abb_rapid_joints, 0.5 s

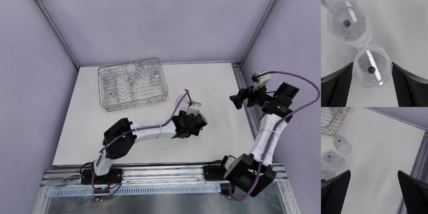R joints -37 64 62 -38 -57 -35, 298 -365 280, 85 41 -34, 44 -90 0, 90. L joints -70 121 93 -29 -32 -39, 233 -146 87, 65 -27 -71, -38 -93 1, 68. Camera -156 -6 947, 51 1 -86, -3 -100 -2
T_ROB_R: MoveAbsJ [-37.2,63.8,61.9,-37.6,-56.7,-34.7], vmax, fine, tool0;
T_ROB_R: g_MoveTo 89.8;
T_ROB_L: MoveAbsJ [-70.5,120.6,92.7,-28.6,-31.5,-38.6], vmax, fine, tool0;
T_ROB_L: g_MoveTo 68.3;

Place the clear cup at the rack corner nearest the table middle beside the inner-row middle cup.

T_ROB_L: MoveAbsJ [-70.5,120.8,91.4,-27.7,-31.1,-38.6], vmax, fine, tool0;
T_ROB_L: g_MoveTo 28.0;
